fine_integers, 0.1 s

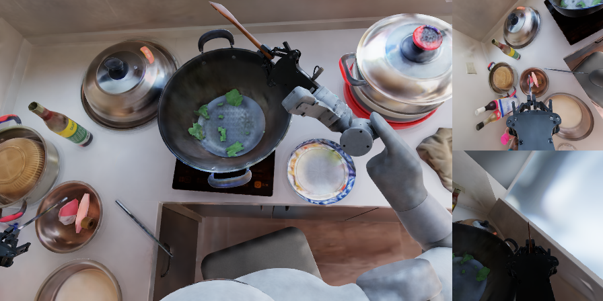R 510 -191 331, 87 45 20, 23 -73 65, 7. L 321 413 309, 55 -8 -83, -64 -68 -36, 6. Camera 138 -55 873, 33 1 -94, -31 -94 -12
51049,-19117,33068,15559,10546,22753,677,32131,41273,30866,-26042,11797,-8394,556

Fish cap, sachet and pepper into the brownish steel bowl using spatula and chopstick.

48982,-24780,30194,14042,9251,21696,0,32131,41277,30862,-26038,11811,-8414,0
